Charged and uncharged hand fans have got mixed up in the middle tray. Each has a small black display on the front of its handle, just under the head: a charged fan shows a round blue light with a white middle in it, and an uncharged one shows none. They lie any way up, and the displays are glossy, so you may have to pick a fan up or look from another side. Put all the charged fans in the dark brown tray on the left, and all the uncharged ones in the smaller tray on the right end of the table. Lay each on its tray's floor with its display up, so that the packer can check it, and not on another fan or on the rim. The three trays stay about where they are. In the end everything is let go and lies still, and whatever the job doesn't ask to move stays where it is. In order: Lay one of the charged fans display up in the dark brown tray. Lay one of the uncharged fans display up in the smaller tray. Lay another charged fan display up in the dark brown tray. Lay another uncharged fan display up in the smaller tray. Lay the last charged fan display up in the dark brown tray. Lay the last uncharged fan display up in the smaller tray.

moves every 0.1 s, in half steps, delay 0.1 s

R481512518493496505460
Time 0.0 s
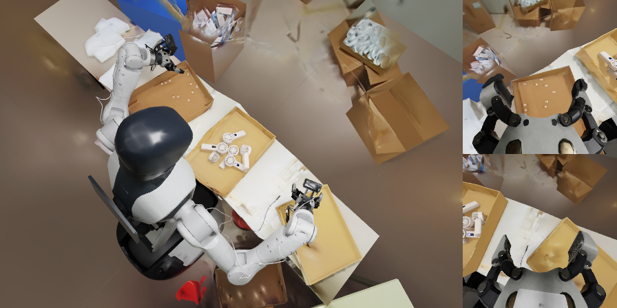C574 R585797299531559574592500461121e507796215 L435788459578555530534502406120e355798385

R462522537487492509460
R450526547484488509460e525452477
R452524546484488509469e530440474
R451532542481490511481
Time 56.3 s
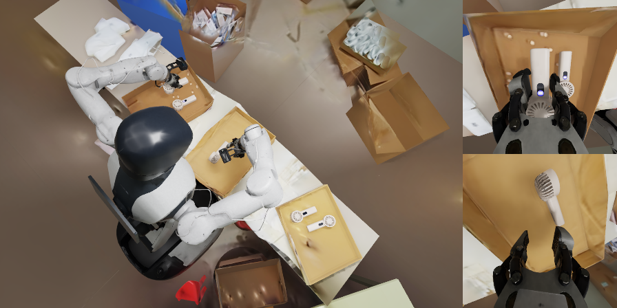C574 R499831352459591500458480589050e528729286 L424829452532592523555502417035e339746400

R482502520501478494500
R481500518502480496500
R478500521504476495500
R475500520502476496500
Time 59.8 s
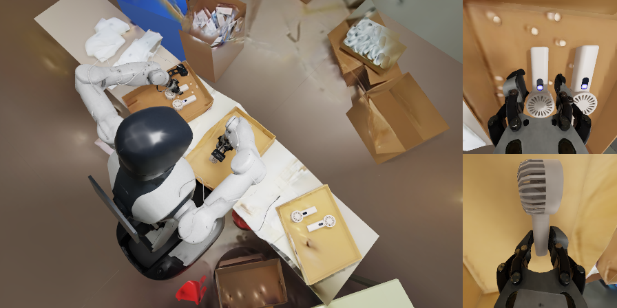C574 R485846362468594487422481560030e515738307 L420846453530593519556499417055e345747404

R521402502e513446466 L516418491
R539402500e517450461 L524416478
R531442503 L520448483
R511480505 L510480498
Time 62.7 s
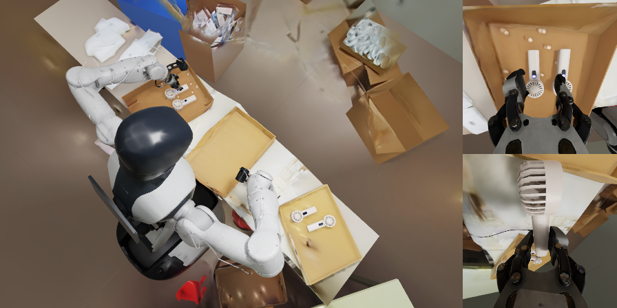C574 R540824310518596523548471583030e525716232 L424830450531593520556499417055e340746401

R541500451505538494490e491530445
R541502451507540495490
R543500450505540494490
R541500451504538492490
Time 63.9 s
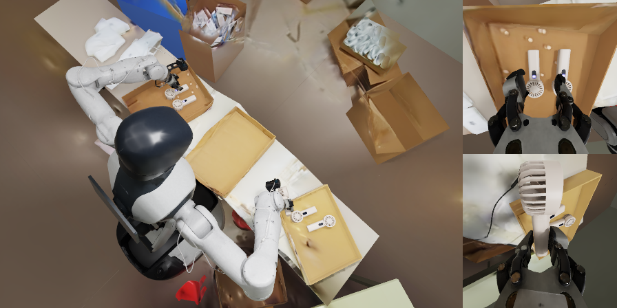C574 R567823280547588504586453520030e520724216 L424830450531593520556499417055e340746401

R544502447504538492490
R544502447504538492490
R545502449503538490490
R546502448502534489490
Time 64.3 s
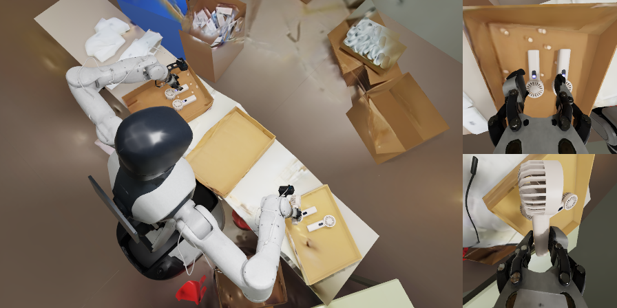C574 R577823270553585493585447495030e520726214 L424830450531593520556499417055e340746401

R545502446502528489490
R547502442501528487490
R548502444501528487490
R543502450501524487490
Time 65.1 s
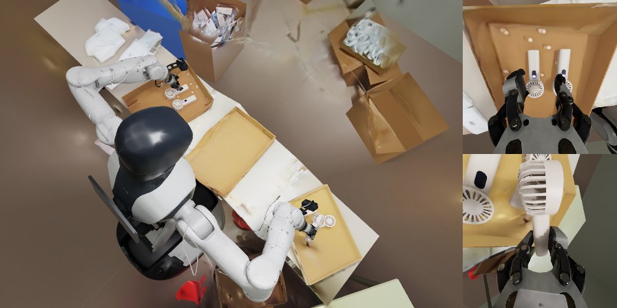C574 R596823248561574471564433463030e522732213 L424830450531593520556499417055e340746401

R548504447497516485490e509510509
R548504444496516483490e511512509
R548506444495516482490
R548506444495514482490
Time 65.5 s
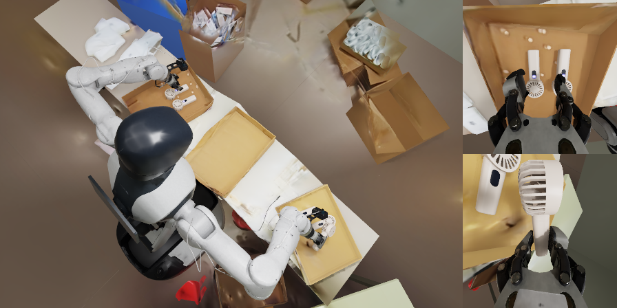C574 R605823238565566462551425458030e524735214 L424830450531593520556499417055e340746401

R546508443494514485490
R548510444493514483490
R550514445495514482490
R546518443493514483490
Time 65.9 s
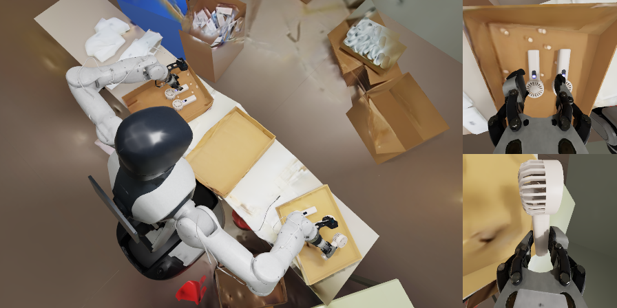C574 R616824227569555454537418457030e526741217 L424830450531593520556499417055e340746401

R540530445493514483490
R536540450493514483490
R527554462494512487490
R518558473494508492490
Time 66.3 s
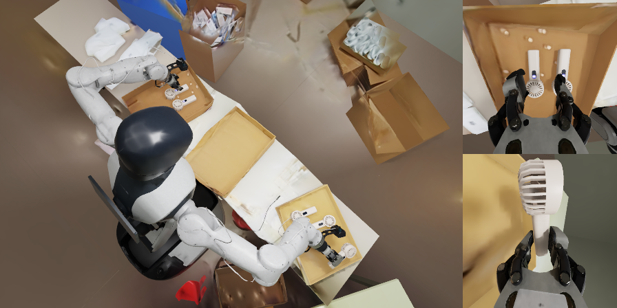C574 R624830217571544445521412457030e531747224 L424830450531593520556499417055e340746401

R510544483495506496490
R505536489
R502532496e501532509
R499530496e500530503
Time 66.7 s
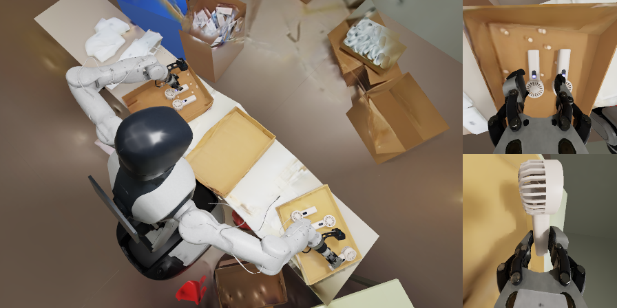C574 R627839215570541442517411458030e535754231 L424830450531593520556499417055e340746401

R500526493
R501522494
R500512500
R500510500
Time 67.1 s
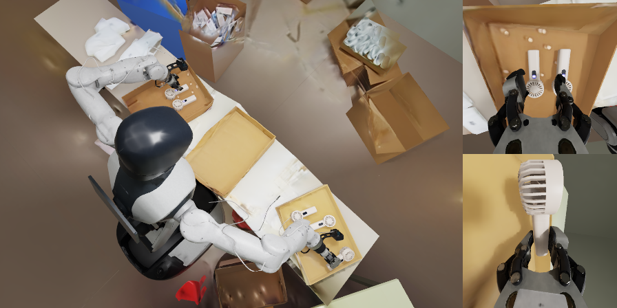C574 R627844214570541442517411458030e535759232 L424830450531593520556499417055e340746401

R500512500
R500516500
R500516500
R500512500
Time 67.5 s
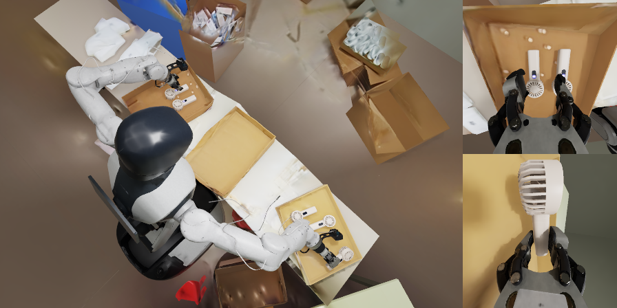C574 R627846214570541442517411458030e535761233 L424830450531593520556499417055e340746401

R500506500
hold
hold
hold
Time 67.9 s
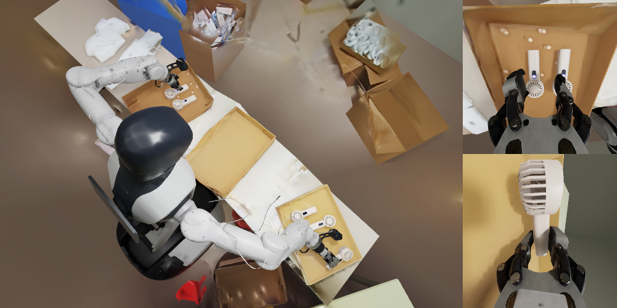C574 R627847214570540442517411459030e535762234 L424830450531593520556499417055e340746401

R500500500502500499514
R500500500502500499514
R498500497500500500511
R498500497
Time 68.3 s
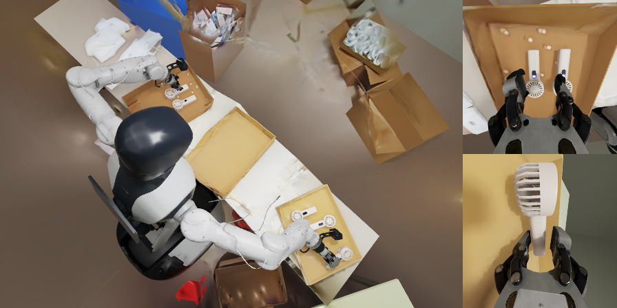C574 R627847214571541442517411458042e535762234 L424830450531593520556499417055e340746401

hold
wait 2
R492494516
R484490533
R485478548
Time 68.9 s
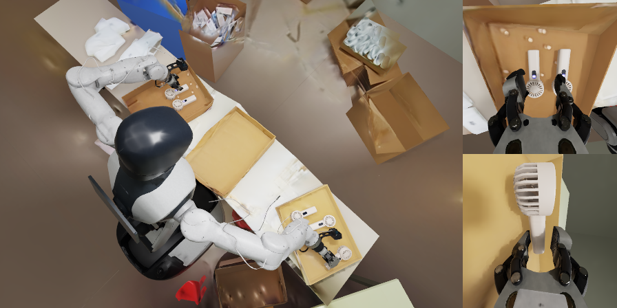C574 R626847216570541441516411458043e535760234 L424830450531593520556499417055e340746401

R485468552
R494458533
R500454514
R502440499e486474459
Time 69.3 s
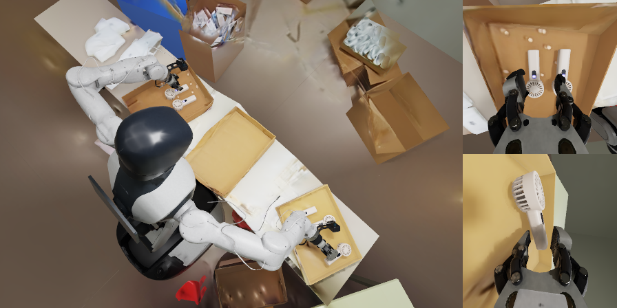C574 R623840223570541442517411458043e535755233 L424830450531593520556499417055e340746401

R500432500e481474449
R501428502
R501424504
R501454502
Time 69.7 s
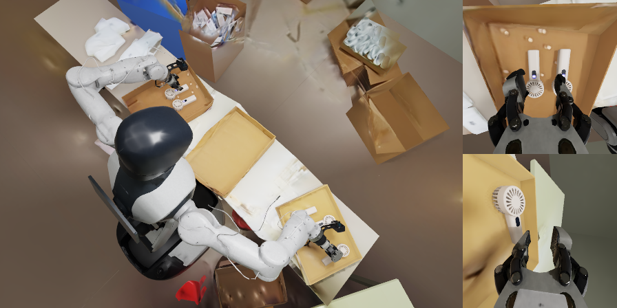C574 R623826223570540441517411459043e532750225 L424830450531593520556499417055e340746401

R501486502
hold
hold
hold
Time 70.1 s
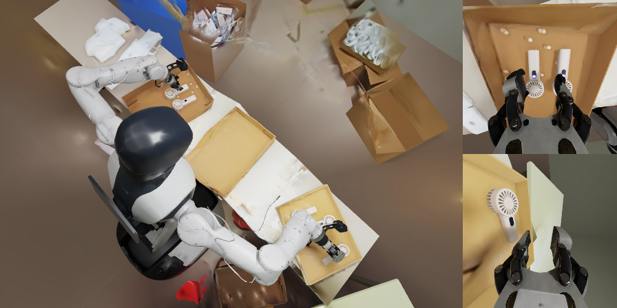C574 R623822223570541442516411458043e531748223 L424830450531593520556499417055e340746401

hold
hold
hold
hold
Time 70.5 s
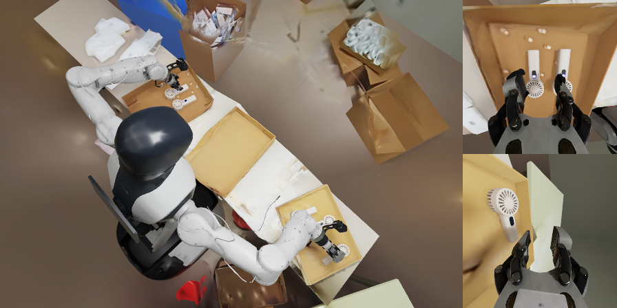C574 R623822223570541442517411458043e531748223 L424830450531593520556499417055e340746401

hold
hold
hold
hold
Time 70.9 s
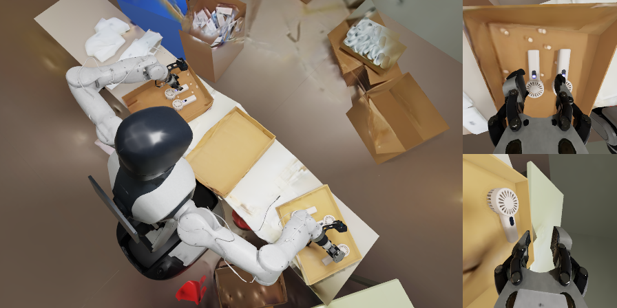C574 R623822223570541442517411458043e531748223 L424830450531593520556499417055e340746401

hold
hold
hold
hold
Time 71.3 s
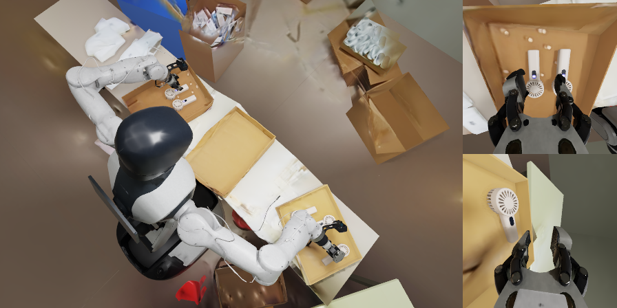C574 R623822223570541442517411458043e531748223 L424830450531593520556499417055e340746401

done
